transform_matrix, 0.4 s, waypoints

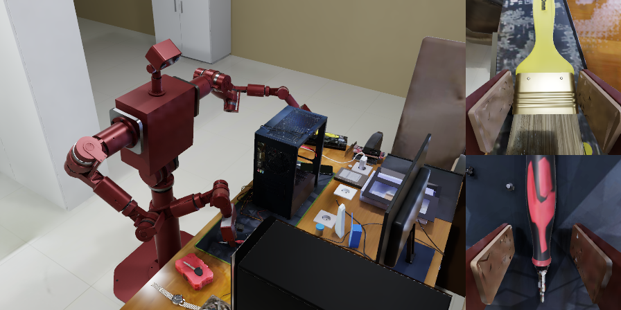R 444 -67 28, 15 8 -99, 48 -88 0, 40. L 380 860 71, 69 12 -71, 16 -99 -1, 45. Base. Camera 1116 -1093 1292, -45 69 -56, 84 55 0
right matrix: 0.867 0.476 0.149 0.444 0.468 -0.879 0.085 -0.067 0.171 -0.004 -0.985 0.028; gripper: 0.040
left matrix: 0.703 0.159 0.693 0.380 0.107 -0.987 0.117 0.860 0.703 -0.008 -0.711 0.071; gripper: 0.045
base: 0.000 0.000 0.000

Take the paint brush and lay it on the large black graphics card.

right matrix: 0.864 0.480 0.149 0.444 0.473 -0.877 0.083 -0.067 0.171 -0.002 -0.985 0.021
left matrix: 0.703 0.163 0.692 0.383 0.112 -0.987 0.118 0.861 0.702 -0.006 -0.712 0.060; gripper: 0.000
